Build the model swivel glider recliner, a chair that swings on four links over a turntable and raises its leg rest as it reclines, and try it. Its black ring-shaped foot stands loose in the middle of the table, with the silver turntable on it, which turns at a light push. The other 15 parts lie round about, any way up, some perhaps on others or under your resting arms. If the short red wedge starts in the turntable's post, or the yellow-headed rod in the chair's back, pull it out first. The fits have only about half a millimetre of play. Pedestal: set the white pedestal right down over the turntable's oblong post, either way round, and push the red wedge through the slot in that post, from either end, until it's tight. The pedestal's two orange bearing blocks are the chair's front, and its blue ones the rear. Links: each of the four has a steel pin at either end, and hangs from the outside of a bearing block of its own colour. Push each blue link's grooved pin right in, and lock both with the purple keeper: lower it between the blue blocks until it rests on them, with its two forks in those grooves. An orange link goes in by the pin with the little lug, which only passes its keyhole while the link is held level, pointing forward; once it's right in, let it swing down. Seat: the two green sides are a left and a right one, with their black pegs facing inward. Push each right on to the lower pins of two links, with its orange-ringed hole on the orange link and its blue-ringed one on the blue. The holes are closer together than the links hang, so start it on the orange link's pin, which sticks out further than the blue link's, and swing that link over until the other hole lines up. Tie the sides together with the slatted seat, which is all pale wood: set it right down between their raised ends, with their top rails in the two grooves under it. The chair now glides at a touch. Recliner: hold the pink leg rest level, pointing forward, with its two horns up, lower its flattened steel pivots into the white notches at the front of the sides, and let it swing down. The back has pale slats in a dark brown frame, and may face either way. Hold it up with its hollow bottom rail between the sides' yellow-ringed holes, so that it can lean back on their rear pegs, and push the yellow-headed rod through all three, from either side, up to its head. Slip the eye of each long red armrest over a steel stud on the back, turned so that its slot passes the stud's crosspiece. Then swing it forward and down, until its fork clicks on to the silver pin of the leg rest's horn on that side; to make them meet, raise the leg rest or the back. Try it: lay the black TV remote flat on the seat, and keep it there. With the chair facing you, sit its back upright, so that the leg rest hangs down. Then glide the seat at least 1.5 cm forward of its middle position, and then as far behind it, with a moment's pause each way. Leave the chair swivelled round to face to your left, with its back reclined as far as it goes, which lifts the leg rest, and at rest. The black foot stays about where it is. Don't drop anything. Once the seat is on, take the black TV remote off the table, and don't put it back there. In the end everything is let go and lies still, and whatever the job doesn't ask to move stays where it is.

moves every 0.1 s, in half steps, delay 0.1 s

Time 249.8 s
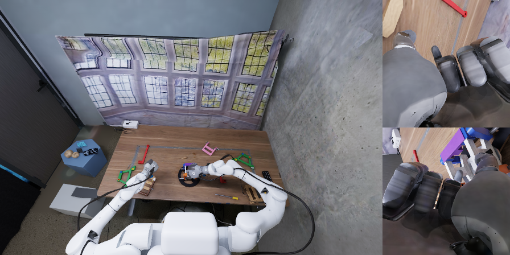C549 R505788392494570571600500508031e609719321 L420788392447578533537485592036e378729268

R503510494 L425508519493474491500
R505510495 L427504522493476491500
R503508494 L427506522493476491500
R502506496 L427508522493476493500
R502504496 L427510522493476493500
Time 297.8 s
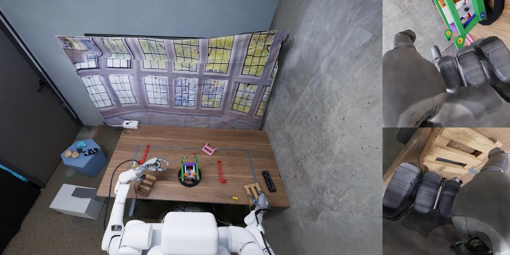C549 R617807352489587549402500479070e598736225 L456767386591527469522532592036e401757277

R504516502
R499514506
R500514504
R499512506
R501512506
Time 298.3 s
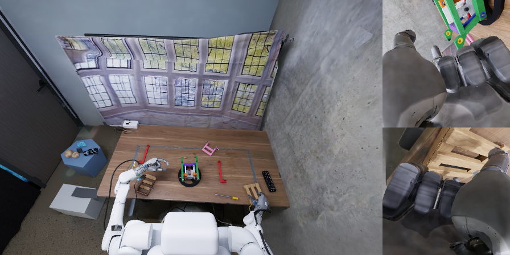C549 R618811352490587549402500480070e597739226 L456767386591527469522532592036e401757277

R502508504
R502502504
hold
hold
hold
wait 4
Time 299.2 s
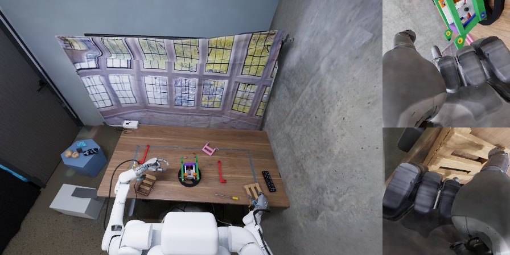C549 R618812353490587549402500480070e597740227 L456767386591527469522532592037e401757277

hold
R499512506
R497520512498498502500
R497520512
R497514510
R497516508
R495514507
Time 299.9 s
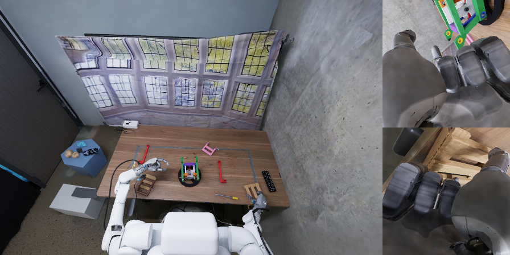C549 R618816355489587548402499479071e598741229 L456767386591527469522532592037e401757277

R497514510
R497508508
R497508506
R499510506
R500508504
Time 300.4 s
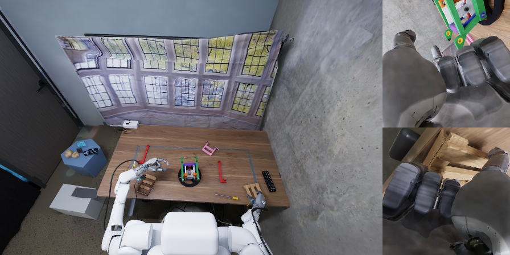C549 R617818356489587548402499479071e597743231 L456767386591527469522532592037e401757277

hold
R498498502500500500460
R498498502500500500460
R500500500500500500460
R500500500500500500460
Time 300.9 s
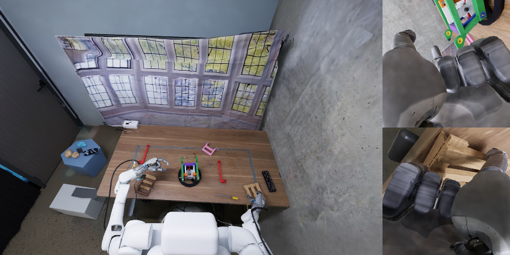C549 R617819357489587548402499480065e597743231 L456767386591527469522532592037e401757277

R500500500500500500460
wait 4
R500486500
R500470500
R500444500
R502428500
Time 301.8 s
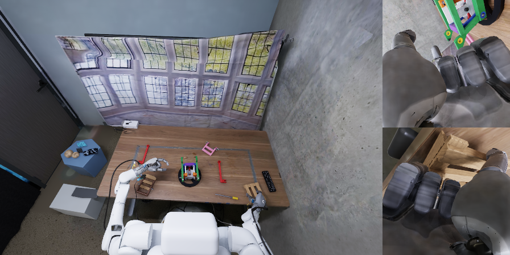C549 R617814356489587548402499480065e598742231 L456767386591527469522532592037e401757277

R502448502
R504476502
hold
hold
hold
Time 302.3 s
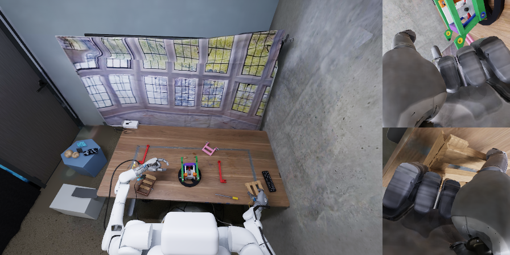C549 R617807357489587548402499479065e600739229 L456767386591527469522532592037e401757277

hold
R463474508503488506490
R425450519509474513490
R404434525512468516490
R409436521510468513490
R419448519507472511490
R432458516505476509490
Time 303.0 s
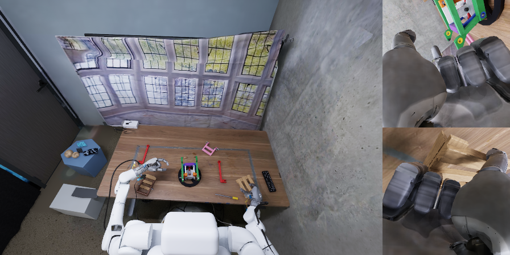C549 R598796361469582549410491458065e603733226 L456767386591527469522532592037e401757277

R438464515505478509490
R460476511505486505490
R460478511506486503490
R446478514503480504490
R431472518505474507490
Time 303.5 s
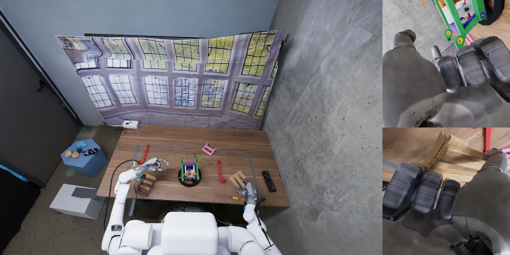C549 R583788365455577545420488442065e606728227 L456767386591527469522532592037e401757277

R458480513503484504490
R458484511504486502490
R446480514504480502490
R429472520506474503490
R456480515504484500490
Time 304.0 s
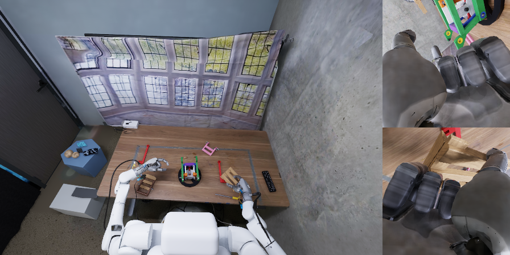C549 R571784368446575539430487430065e610727231 L456767386591527469522532592037e401757277

R456482515504484500490
R442482515504478500490
R429476520506474501490
R456482515504484500490
R456484515502484498490
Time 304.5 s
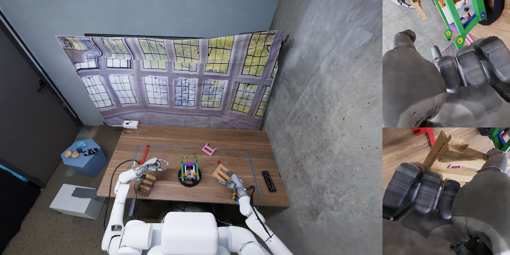C549 R557779371440573532443489418065e614726238 L456767386591527469522532592037e401757277

R442482517502478498490
R429476520504474498490
R454484515504484498490
R454486515502484496490
R442484517502478496490
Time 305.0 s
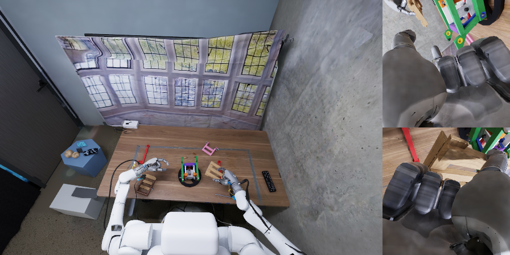C549 R545776374437574523457491410065e618726249 L456767386591527469522532592037e401757277

R429478522505474495490
R456484517502484496490
R454488515503484494490e502512549
R442490517503480492490e501516563
R425484521503476492490
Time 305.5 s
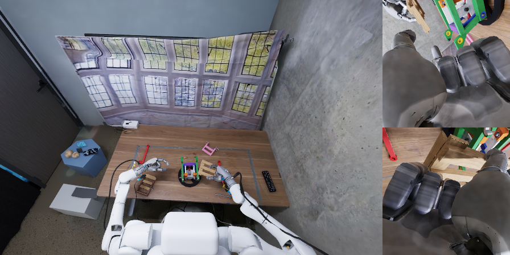C549 R530773378438577512475494403065e621726264 L456767386591527469522532592037e401757277

R452484516503484494490
R452488516503484494490
R440496517503480490490e481540560
R425494521503476488490e471552573
R448492516502486496490
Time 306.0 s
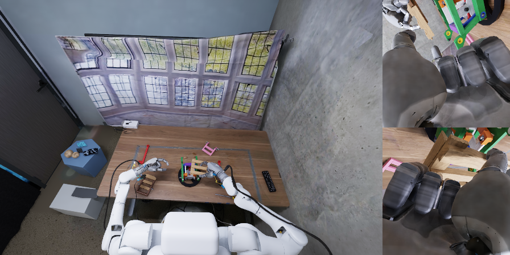C549 R517772381443582504490497401065e619730278 L456767386591527469522532592037e401757277

R452498516503486494490
R448508518501484490490
R440506517501482492490
R450504514503486494490
R469502508500492496490
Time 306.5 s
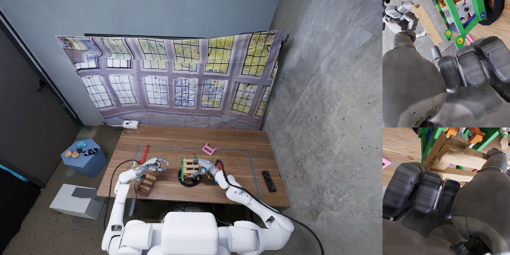C549 R505773385448586497503499400065e614738291 L456767386591527469522532592037e401757277

R481510504
R491518505500498500490
R494522503
R494518501502498500490
R494514501
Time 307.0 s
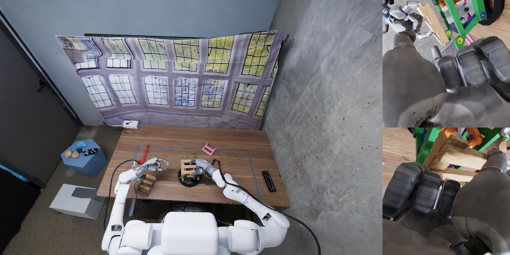C549 R502776386450586496506498400065e611740294 L456767386591527469522532592037e401757277

R494516499500498500490
R492516499
R492514501
R494506501
hold
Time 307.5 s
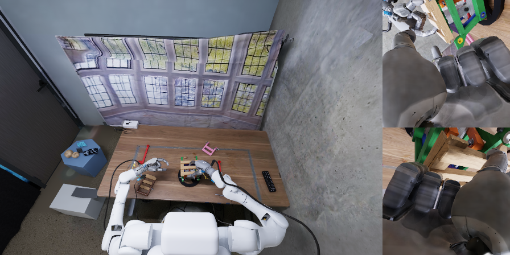C549 R501780386450587495506498400065e610741294 L456767386591527469522532592037e401757277

R498496502
R498496502
R498498502
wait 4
R500508502500498498490
R502516502
R504522502500498498490
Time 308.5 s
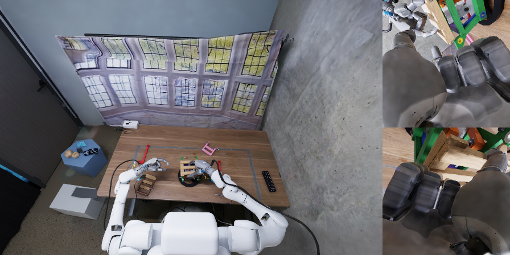C549 R501781386451587495508499400065e610742294 L456767386591527469522532592037e401757277

R504522500
R502516498
R500512498
R500512498
R500512498
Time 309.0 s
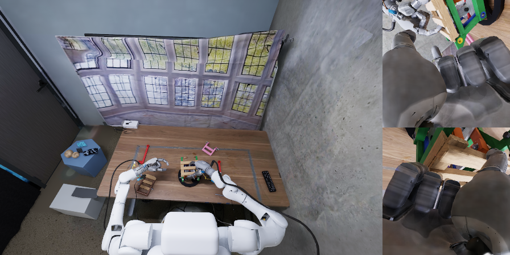C549 R501784387451587496508500400065e610742294 L456767386591527469522532592037e401757277

R500510496
R500508496
R500508498
R500512498
R500516498
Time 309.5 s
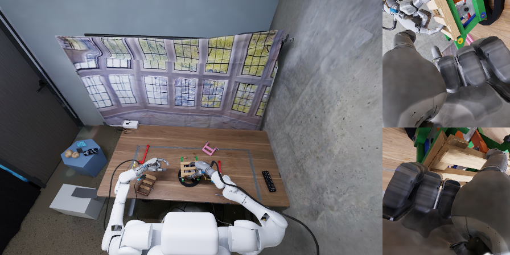C549 R501786387451587496508500400065e610742294 L456767386591527469522532592037e401757277

R500512496
R500508496
hold
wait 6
R500506502
R500512504498502500490
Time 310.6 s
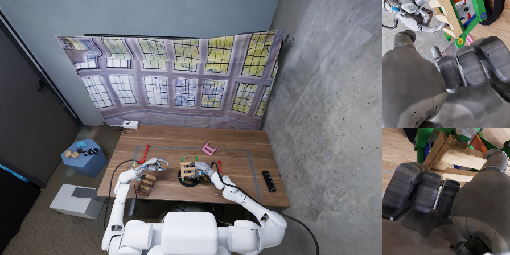C549 R501788386451587495508499400065e609743293 L456767386591527469522532592037e401757277

R500512502
R500508500
R500504500
hold
hold
